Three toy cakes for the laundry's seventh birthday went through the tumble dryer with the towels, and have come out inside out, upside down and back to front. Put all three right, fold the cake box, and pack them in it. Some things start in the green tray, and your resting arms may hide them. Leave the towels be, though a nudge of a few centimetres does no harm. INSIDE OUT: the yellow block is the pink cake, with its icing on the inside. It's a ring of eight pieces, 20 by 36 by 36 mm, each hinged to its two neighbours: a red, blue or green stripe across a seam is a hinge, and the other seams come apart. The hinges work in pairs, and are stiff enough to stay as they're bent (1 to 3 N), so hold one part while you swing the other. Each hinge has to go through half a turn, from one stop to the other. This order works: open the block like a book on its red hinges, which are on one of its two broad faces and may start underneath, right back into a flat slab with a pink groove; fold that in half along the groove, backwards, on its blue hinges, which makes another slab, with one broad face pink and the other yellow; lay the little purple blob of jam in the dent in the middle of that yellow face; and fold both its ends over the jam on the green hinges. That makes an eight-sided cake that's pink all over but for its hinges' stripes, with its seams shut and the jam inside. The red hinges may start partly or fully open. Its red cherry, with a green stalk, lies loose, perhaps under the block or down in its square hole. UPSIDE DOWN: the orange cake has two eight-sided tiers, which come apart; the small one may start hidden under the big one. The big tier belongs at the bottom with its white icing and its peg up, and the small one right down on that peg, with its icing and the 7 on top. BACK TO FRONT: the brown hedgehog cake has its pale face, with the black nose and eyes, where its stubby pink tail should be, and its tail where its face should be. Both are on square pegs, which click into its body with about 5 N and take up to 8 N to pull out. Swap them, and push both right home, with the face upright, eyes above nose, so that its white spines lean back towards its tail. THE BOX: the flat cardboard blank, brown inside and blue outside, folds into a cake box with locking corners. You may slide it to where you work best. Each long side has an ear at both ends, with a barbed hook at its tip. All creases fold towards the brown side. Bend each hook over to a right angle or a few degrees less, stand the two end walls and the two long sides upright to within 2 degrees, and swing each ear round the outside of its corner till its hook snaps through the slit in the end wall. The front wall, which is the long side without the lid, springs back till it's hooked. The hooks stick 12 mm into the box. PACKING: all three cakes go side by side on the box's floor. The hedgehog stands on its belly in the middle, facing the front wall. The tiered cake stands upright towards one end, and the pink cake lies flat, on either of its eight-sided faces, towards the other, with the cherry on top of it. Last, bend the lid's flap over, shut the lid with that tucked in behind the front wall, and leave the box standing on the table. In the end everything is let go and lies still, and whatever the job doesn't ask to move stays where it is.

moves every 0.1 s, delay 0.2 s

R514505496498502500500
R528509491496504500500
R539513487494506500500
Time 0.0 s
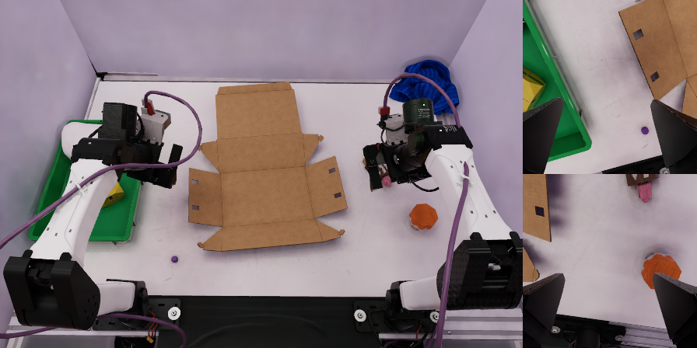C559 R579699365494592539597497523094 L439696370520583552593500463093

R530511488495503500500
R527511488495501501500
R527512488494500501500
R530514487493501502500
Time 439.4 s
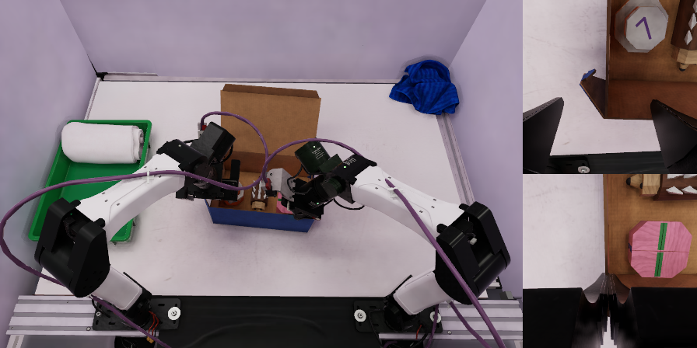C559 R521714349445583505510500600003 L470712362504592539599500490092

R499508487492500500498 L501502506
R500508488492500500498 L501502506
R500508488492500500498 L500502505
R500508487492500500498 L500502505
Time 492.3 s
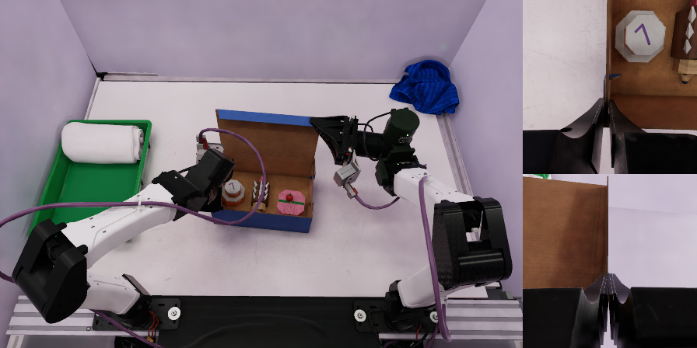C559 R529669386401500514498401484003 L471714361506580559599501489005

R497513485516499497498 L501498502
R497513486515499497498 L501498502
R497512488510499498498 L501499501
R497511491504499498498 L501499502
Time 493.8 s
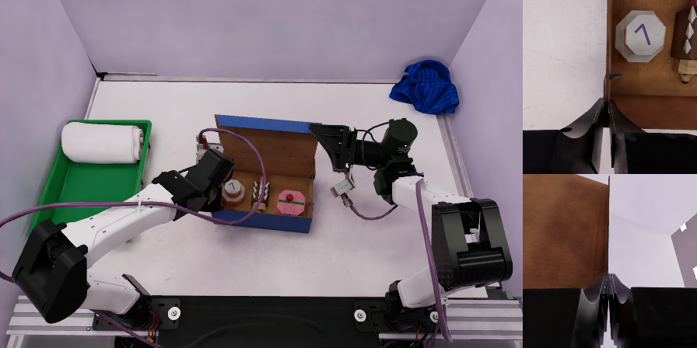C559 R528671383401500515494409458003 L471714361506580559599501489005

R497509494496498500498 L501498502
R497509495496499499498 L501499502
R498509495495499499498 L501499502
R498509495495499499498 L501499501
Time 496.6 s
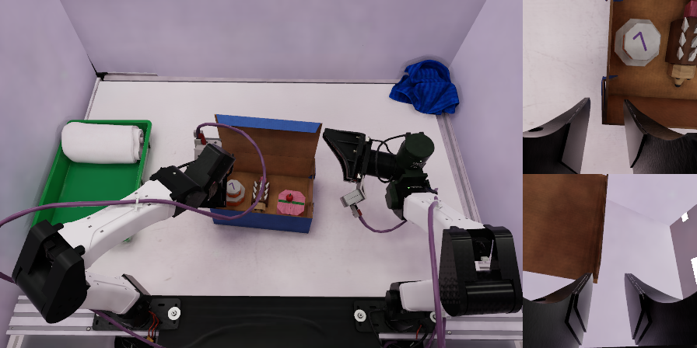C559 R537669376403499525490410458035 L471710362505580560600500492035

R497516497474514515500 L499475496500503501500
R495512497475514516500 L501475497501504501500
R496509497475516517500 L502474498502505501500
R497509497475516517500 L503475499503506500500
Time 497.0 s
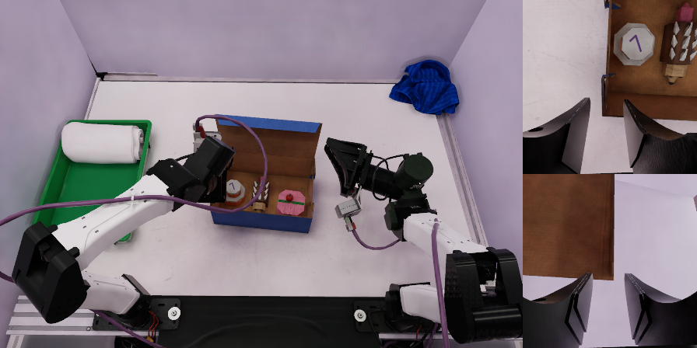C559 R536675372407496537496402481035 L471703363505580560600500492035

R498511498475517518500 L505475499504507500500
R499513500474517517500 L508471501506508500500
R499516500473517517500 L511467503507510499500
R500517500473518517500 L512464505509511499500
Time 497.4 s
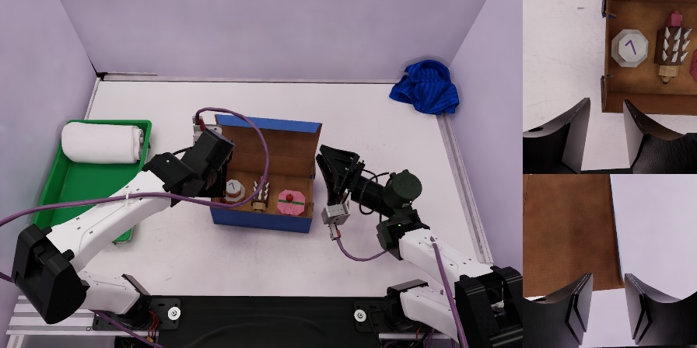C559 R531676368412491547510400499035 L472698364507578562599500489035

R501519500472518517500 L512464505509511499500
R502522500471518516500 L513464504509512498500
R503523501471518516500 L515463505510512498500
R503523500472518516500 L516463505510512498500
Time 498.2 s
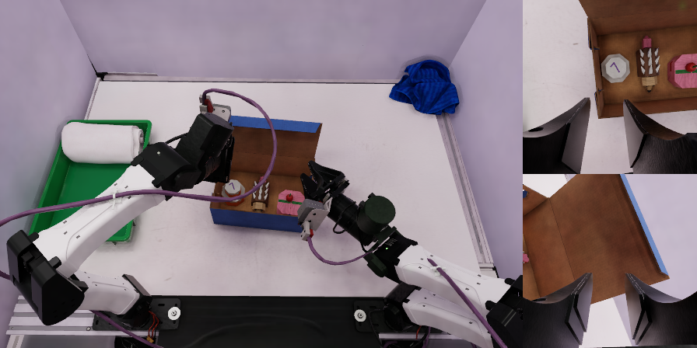C559 R524682362426494567537414534035 L477683368517569571597501476035

R501510499476519518500 L522461509510514496500
R499505499477519519500 L523464513509513496500
R497504498477518520500 L524469516508513496500
R497505497477518520500 L524476520506511497500
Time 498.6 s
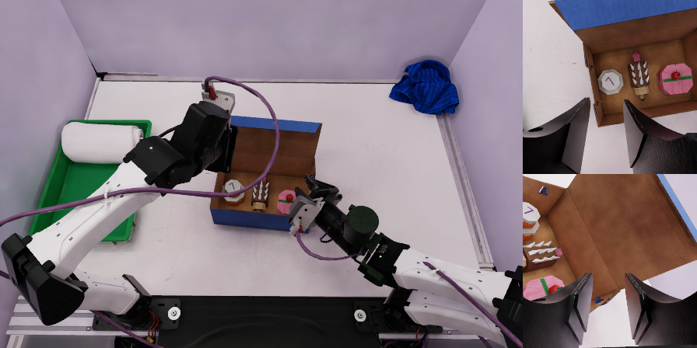C559 R522689358435503576551428547035 L480673371524562575595501468035

R497508496477518519500 L523480523505510498500
R496508496476518519500 L521482526505508498500
R495508495477518519500 L520483528504508498500
R494509494477517519500 L519485529504507498500
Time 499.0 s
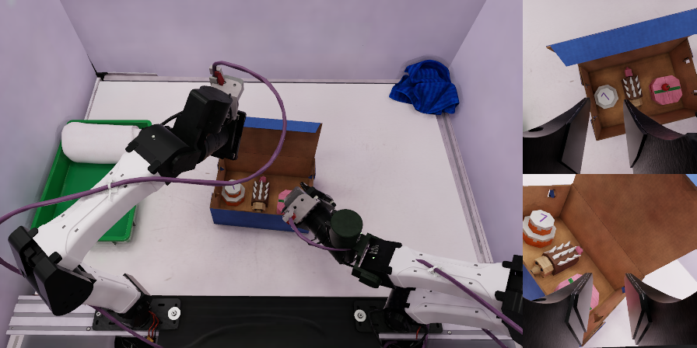C559 R519691355445512583569449552035 L486666377530557576593502462035

R494510493477517519500 L519487530503506498500
R494511492477517518500 L518488529503506498500
R494510493479516517500 L518489527502506498500
R496508495483513514500 L515490521502505498500
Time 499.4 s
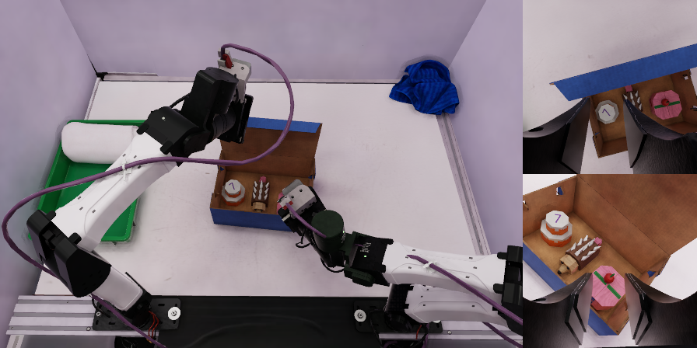C559 R517694353453521586580469552035 L489664385531556577592503461035

R498510498487511511500 L513491515502505498500
R500511499490509509500 L511493510501505498500
R498510500493508508500 L510493509501505498500
R497507501495507507500 L509494509501505498500
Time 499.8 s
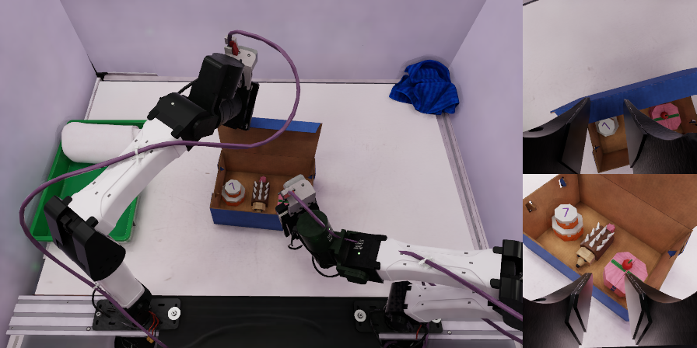C559 R515698351458530586587486547035 L492663392531556577592502461035

R497506501496506506500 L508496507500505499500
R498506502496506506500 L508496506500505499500
R498506502496505506500 L509495507500505499500
R498505502497505505500 L508496505500505499500
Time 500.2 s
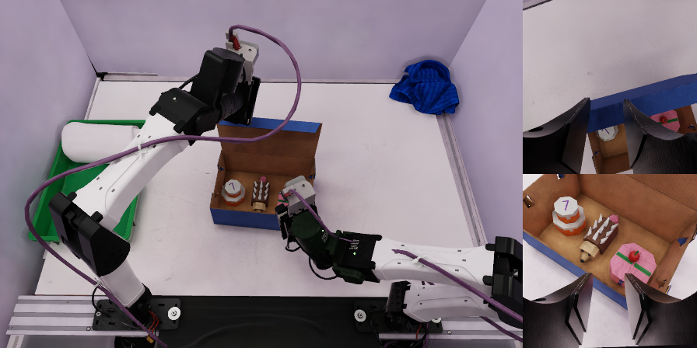C559 R514701350460533585589492545035 L492662394532555577592502461035

R499504502498504504500 L507498503500505500500
R500502502499504503500 L506499500500505500500
R500500502500503502500 L506498500500504500500
R500500502500503502500 L506498500500504500500
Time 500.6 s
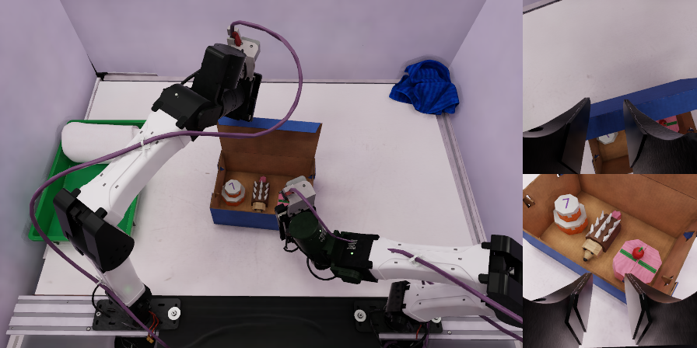C559 R514702350461534585590496543035 L493662396532555577592501461035

R500500502500503502500 L506498500500504499500
R500500502500503502500 L506498500500504499500
R501500502500503502500 L506498500500504499500
R501500502500503501500 L506498500500504499500
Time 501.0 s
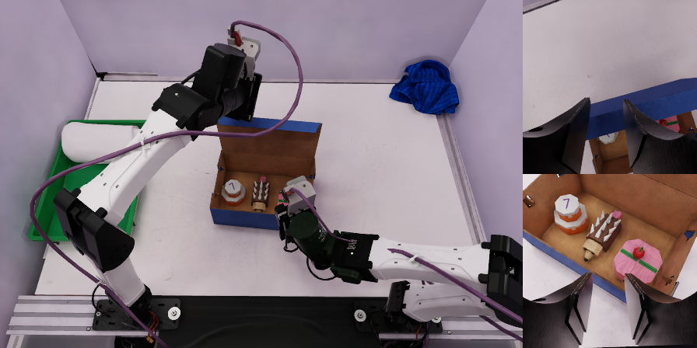C559 R514702350461534585590496543035 L493662396532555577592502460035

R501500503500503501500 L506498500500504499500
R501500503500503501500 L506498500500504499500
R501500502500503501500 L505498500500504500500
R501500502500503501500 L504499500500503500500
R501500503500503501500 L502499500
R501500503500503501500
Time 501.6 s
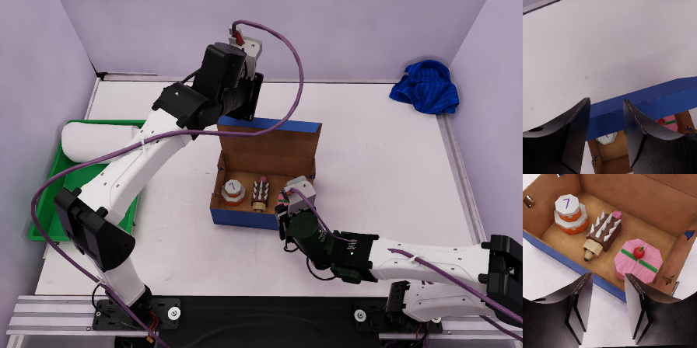C559 R514702350461534585590496543035 L494661396534555576591501458035

R500500502500503502500
R500500502500503502500
R501504503500503502464 L502507502500501500464
R501509503500504501464 L504513504500501500464
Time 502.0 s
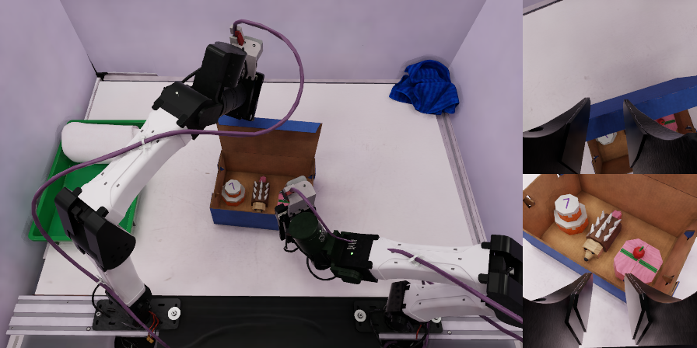C559 R514702350461535585590496543035 L495661396535555576591501458035

R501512503500504501477 L505518504500501500476
R501514503501504501500 L506524504
R502512502501503502500 L504525500
R501509502501503503500 L503521496
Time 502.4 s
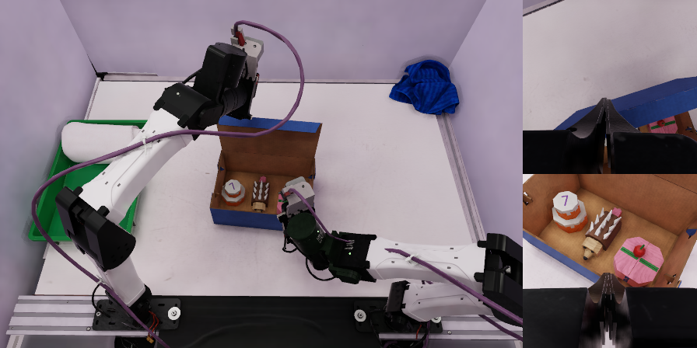C559 R514705350462536585590496543000 L495663396536555576590501457000

R500504503501503504500 L502517483
R499501503501503504500 L501513471503501499500
R500501503501503504500 L497516456
R501501503501503503500 L495521447
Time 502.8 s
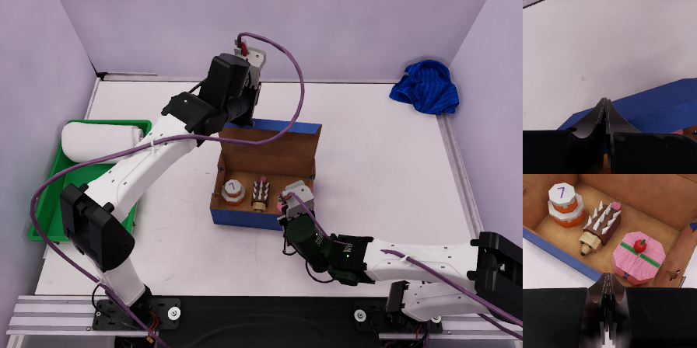C559 R514707350462536585590495543000 L496669397536554576590501457000

R501502503501503503500 L495529447497499501500
R501501503501503503500 L495535449496499501500
R501501503501503502500 L495542453495498501500
R501502502501503502500 L495547455495499502500
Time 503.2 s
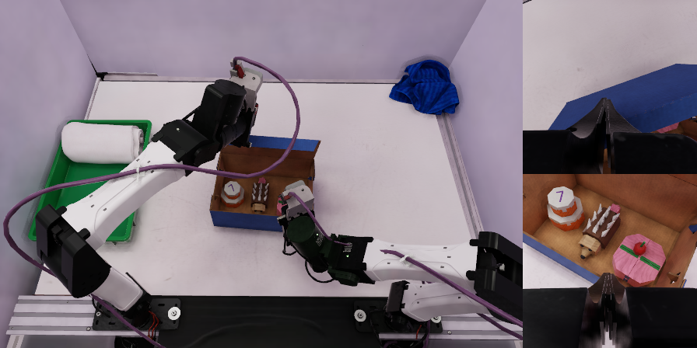C559 R514707350461535585590496543000 L495671385537550578590502456000

R501502502501503502500 L495553458494498502500
R502502503501503502500 L495558461494498503500
R502502503501503502500 L494559467494498503500
R502502503501503502500 L493555474495498503500
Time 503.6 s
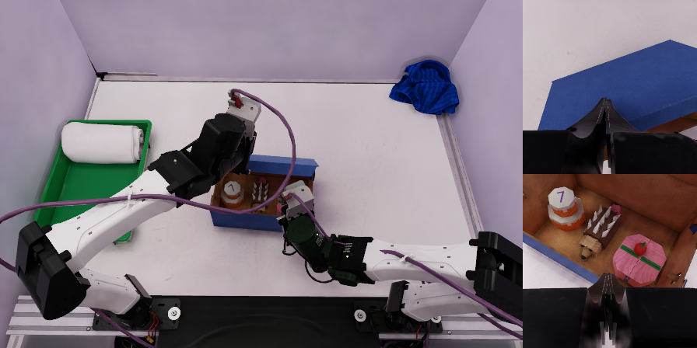C559 R514707350461535585590496543000 L495681372539550577589501455000

R502502503501503502500 L493547480496497502500
R502502503501503502500 L493539484497497502500
R502502503500503502500 L493533486498497501500
R502502503500503502500 L492534485497498502500
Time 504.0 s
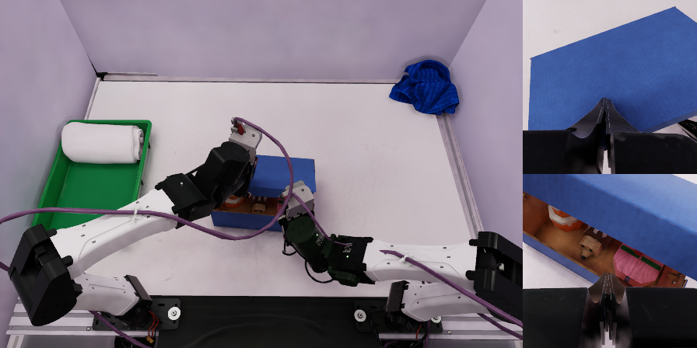C559 R514707350461535585590496543000 L495692367538551577589501455000

R502502503500503502500 L492535484496499503500
R502502503500503502500 L492533484495499504500
R502502503500503502500 L491533484494500505500
R502501503501503502500 L490534484493500506500
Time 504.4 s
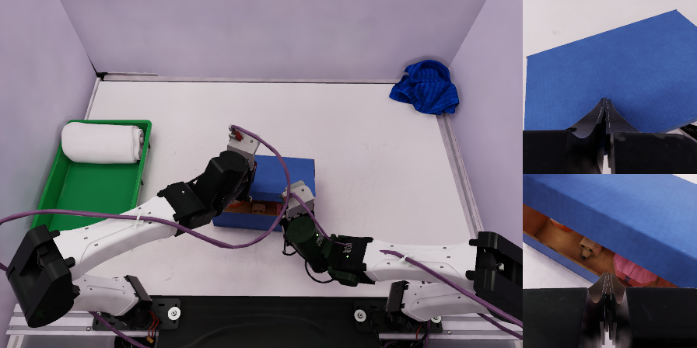C559 R514707350461535585590496543000 L495694367539548579590499456000

R502502503501503501500 L490536483493500506500
R502501502501503501500 L490538483493500506500
R502500502 L490539482493500507500
R501500502 L489537483492500507500
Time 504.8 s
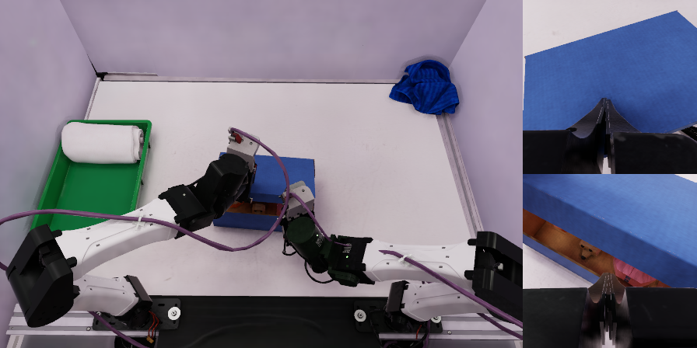C559 R514708350462535586591497542000 L495695367539546580590499457000

L489535483492500507500
L489534484492500507500
L489534484492500507500
L489534483492500507500
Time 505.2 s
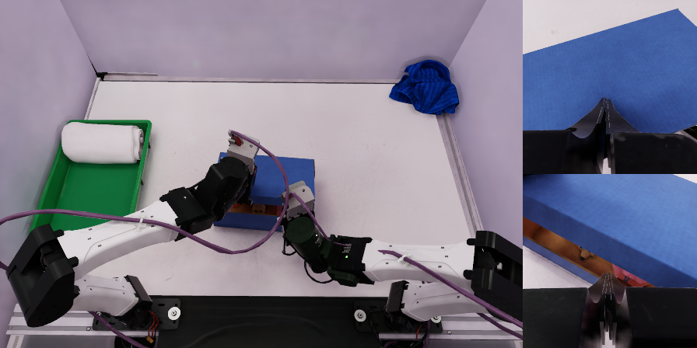C559 R514708350462534586591497541000 L495696367539546580590499457000

L489533483492500508500
L489534483492500508500
L489533483492501508500
L489533483492501508500
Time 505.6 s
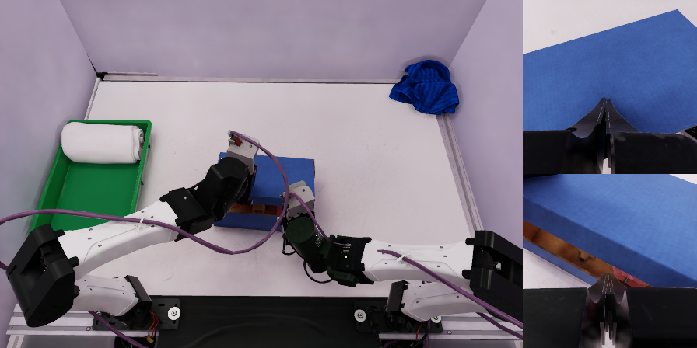C559 R514708350463534587592497540000 L495696367539546580590498457000

L489533483492501508500
L489533483492501508500
L489533483492501508500
L489533483492501508500
R500500500 L500500500500500500500
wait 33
R500500498 L499503499
R500499497 L499505498
R500499496 L498508497499500501500
R500498495 L498510497
R500498494 L497513496498500502500
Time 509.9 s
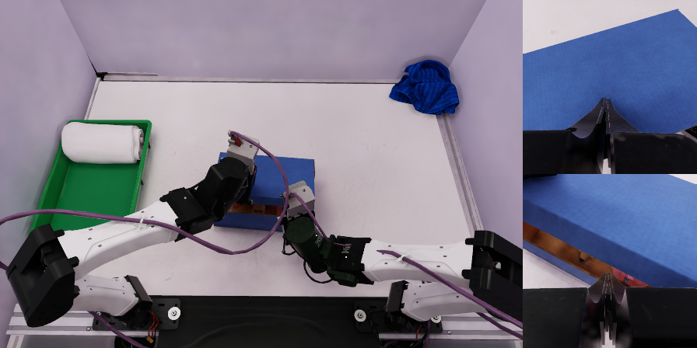C559 R514708350463534587592497540000 L495696367539546580590498457000

R500497494 L497515495498500502500
R501497494 L496518494497500503500
R501496493 L496520494497500503500
R501493489 L495522493496501504500
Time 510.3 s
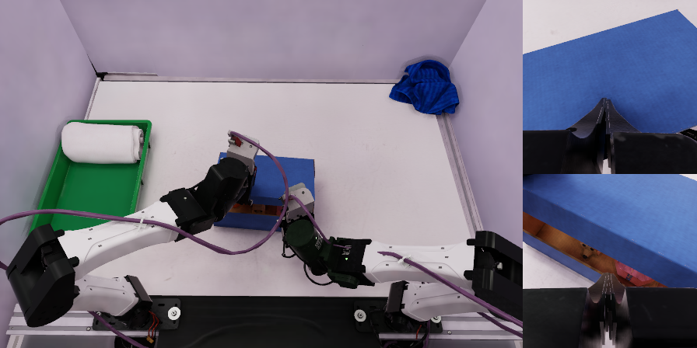C559 R513708348462534586591497542000 L495696367539545580590498457000

R501490485500503501500 L495524492496501504500
R501489489501503502500 L494526491495501505500
R502489496501504502500 L493528490495501505500
R502489502502505502500 L493529490494501506500
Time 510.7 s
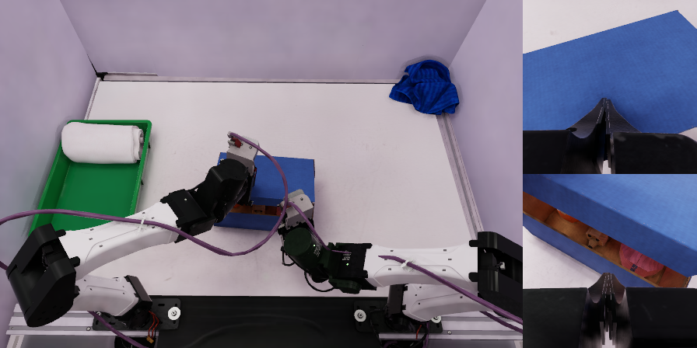C559 R513708344461536585590496543000 L495697367539545581590498457000

R501490503502504502500 L492530489494501506500
R499489503502504503500 L492530489494501506500
R498489503502503503500 L491532489493501507500
R498489503502503503500 L491533489493501507500
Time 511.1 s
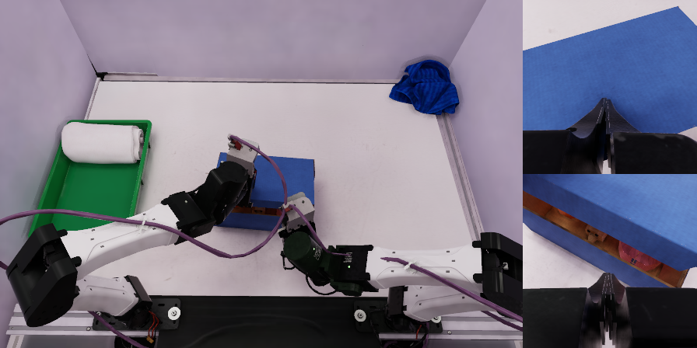C559 R514708343462536585591496542000 L495698366539545580590498457000

R498489502502503503500 L491533488493501507500
R498489503502503503500 L490535488493501508500
R498489502502503503500 L490536488492501508500
R498489502502503502500 L489537487492501509500
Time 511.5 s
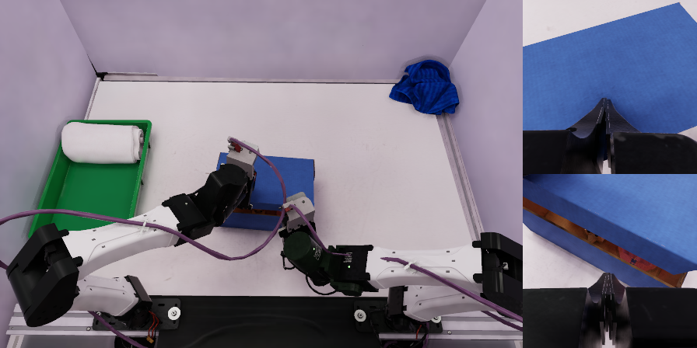C559 R514708343462536585591496542000 L495700366540545580590498457000

R498489502502503502500 L489538487492501509500
R497489503502503502500 L488539486491501509500
R497489503502502503500 L488539486491501509500
R497489503502502503500 L488537487491501509500
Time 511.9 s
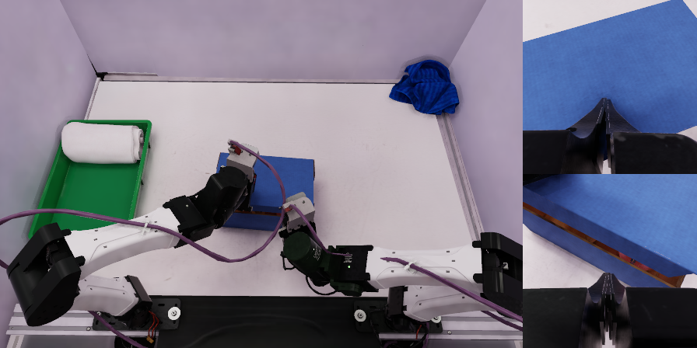C559 R514708343462536585591496542000 L495702365540545580590498457000

R497489503502502503500 L488535487492501510500
R497489503502502503500 L488534487492501510500
R497489503502502503500 L488533487492501510500
R497489503502502503500 L488533487492501509500
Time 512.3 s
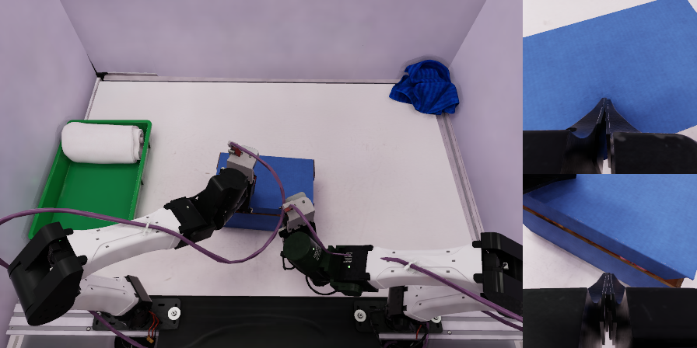C559 R514708343462536585591496542000 L495703365540545580590497457000

R497489503502502503500 L488533487492501509500
R498491502501502502500 L488533487492501510500
R499495501 L488532488492501510500
L488532488492501510500
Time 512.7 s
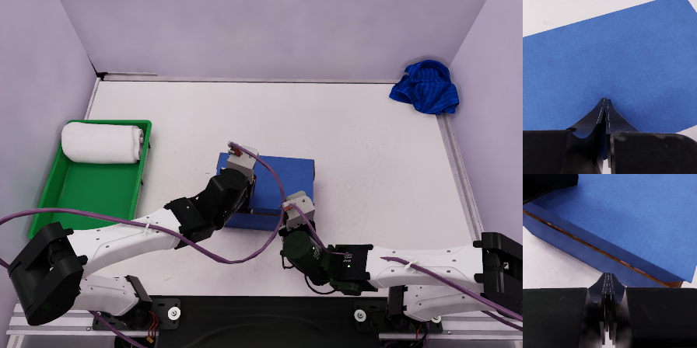C559 R513706344463535586591497541000 L495703365540545580590497457000

L488532488492501509500
R501502499 L489531488492501509500
R501502499 L489532488492501509500
R501502499 L488532488492501510500
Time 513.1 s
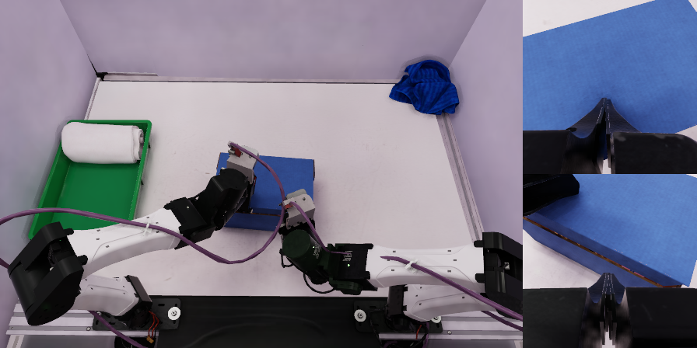C559 R513705344463534587592498540000 L495703365540545580590497457000

R501502499 L488532488492501510500
R501502499 L488532488492501510500
R501502499 L488532488492501509500
L488531488492501509500
L489528489493501508500
L490523490494501507500
L491522491494500507500
